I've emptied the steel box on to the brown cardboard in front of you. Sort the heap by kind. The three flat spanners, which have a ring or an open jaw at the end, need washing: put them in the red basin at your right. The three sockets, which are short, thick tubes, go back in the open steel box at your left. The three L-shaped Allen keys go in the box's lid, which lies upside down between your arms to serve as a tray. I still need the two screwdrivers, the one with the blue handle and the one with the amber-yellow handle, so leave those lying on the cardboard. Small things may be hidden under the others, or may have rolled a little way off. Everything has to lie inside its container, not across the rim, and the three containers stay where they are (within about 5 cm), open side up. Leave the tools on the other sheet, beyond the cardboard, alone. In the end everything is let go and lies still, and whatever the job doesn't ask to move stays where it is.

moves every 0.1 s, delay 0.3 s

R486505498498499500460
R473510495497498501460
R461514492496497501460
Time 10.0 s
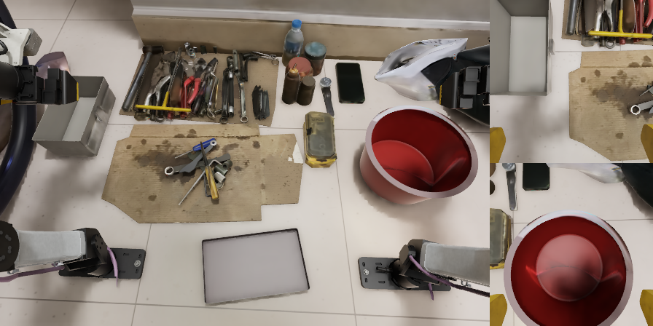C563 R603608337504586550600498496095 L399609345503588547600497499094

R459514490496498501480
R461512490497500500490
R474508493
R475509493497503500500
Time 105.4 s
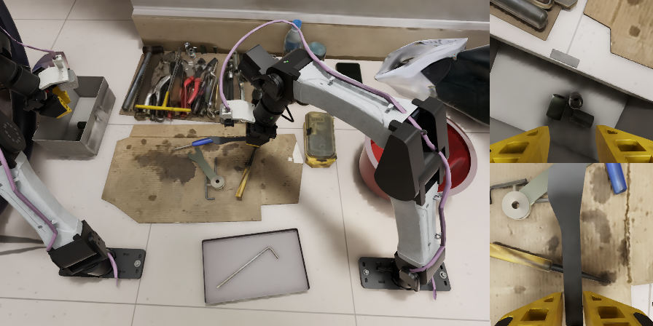C563 R501655346463593496501504600014 L377651370532594512536500407032

R536478498504510500490 L515501491499494500491
R543480496503511499490 L521501485499491500494
R536482498503509499490 L519494488501492501500
R536481498504509499490 L522490487502489502500
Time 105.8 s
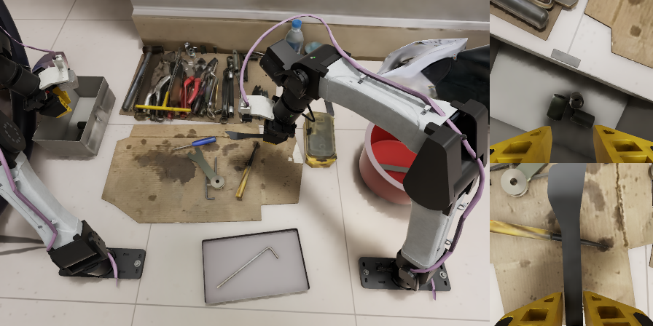C563 R512650345464593501511503599014 L378653369532594512538498407024

R538484495503509498490 L526492485502486503500
R545486491502510497490 L534497478500483502500
R538486494502509498490 L526496484501486502500
R539487494502509498490 L523497486501484503500
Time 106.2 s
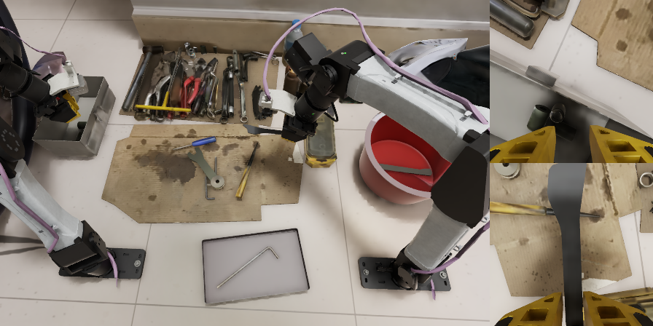C563 R523646344465593505520502598014 L386653364532594513544498410023

R541489492501509497490 L523500485500482503500
R547491490500510497490 L528503479499480503500
R539491492501508497490 L523499483500484504500
R539491491501508497490 L521498484501483504500
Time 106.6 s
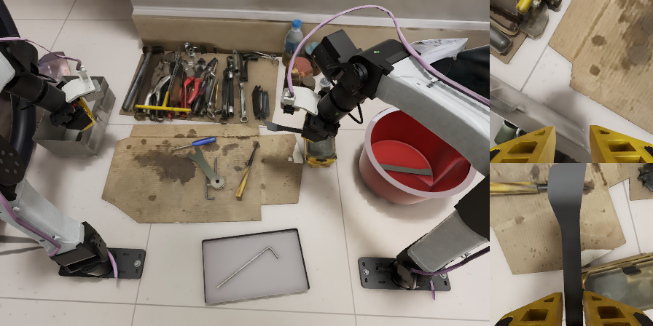C563 R535643342466594509530502595014 L396653358530594516554497416023

R540493490501507497490 L521500484501481504500
R546495488500508496490 L526503479499479503500
R539495490501506497490 L520502484499483503500
R538495489501506497490 L519501485500481503500
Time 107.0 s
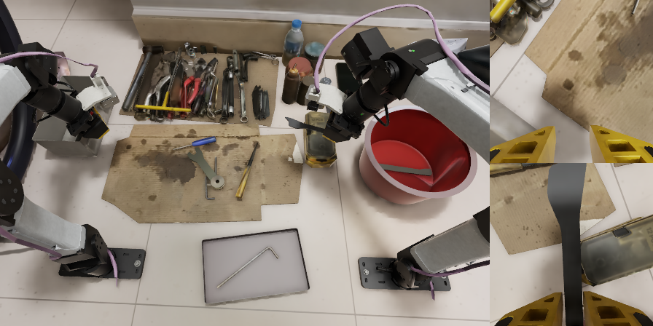C563 R547641341468594512540502592014 L407653352527595518564496423023

R540498488500506497490 L521503484500480504500
R546498487500507496490 L525504479500478504500
R537498489500505497490 L520501484501482503500
R535498488500505497490 L517501486501480503500
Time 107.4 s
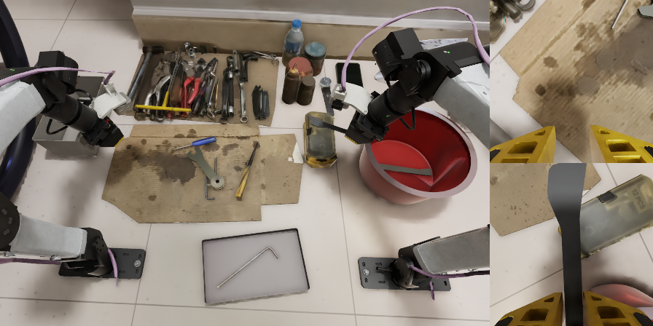C563 R559640339471595514549502587014 L417654346524595519573495432023

R538499487500505497490 L518503486501478503500
R544500485499507497490 L524505482501477504500
R536499487500505497490 L518503485502480503500
R534499487499504497490 L515502488502478503500
